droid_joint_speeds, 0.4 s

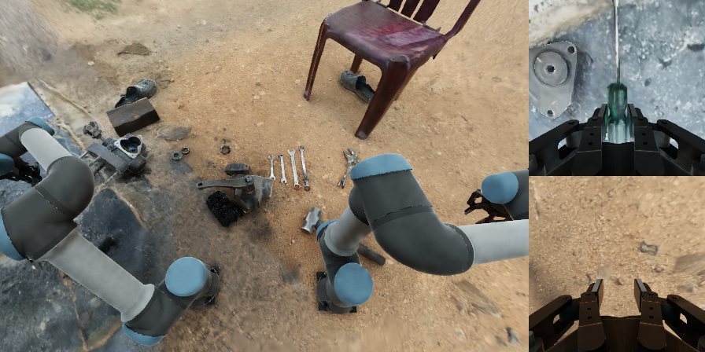R joints -258 -91 105 -103 -90 -23, 231 -691 262, -1 0 -100, -82 -57 0, 36. L joints -126 -44 57 -104 -90 -149, 353 977 133, 0 0 -100, -39 92 0, 22. Camera -122 32 1072, 50 0 -87, 4 -100 2

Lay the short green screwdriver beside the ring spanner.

[0.00, 0.00, 0.00, 0.00, 0.00, 0.00, 0.57, 0.00, 0.00, 0.00, 0.00, 0.00, 0.00, 1.00]
